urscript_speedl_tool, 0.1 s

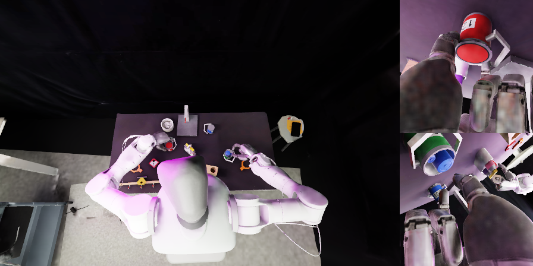R 241 1160 321, -63 77 7, -14 -2 -99, 20, tips -40 -81 193, -37 -111 196, -24 -81 96, -2 -80 90, 17 -88 80. L -205 1209 378, 16 98 -9, 50 0 87, 52, tips -47 68 189, -48 138 195, -24 86 93, -4 87 86, 15 92 76. Camera 1267, 1 93 36, 100 -2 0

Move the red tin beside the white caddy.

speedl(in_tool([0.000, 0.000, 0.000, 0.00, 0.00, 0.00]), a=5) # right
rq_move(195) # right
set_thumb([0.000, 0.000, 0.000]) # right
set_index([0.000, 0.000, 0.000]) # right
set_middle([0.000, 0.000, 0.000]) # right
set_ring([0.000, 0.000, 0.000]) # right
set_little([0.000, 0.000, 0.000]) # right
speedl(in_tool([-0.035, 0.003, -0.139, 0.00, 0.00, 0.00]), a=5) # left
rq_move(237) # left
set_thumb([0.000, 0.000, 0.000]) # left
set_index([0.000, 0.000, 0.000]) # left
set_middle([0.000, 0.000, 0.000]) # left
set_ring([0.000, 0.000, 0.000]) # left
set_little([0.000, 0.000, 0.000]) # left
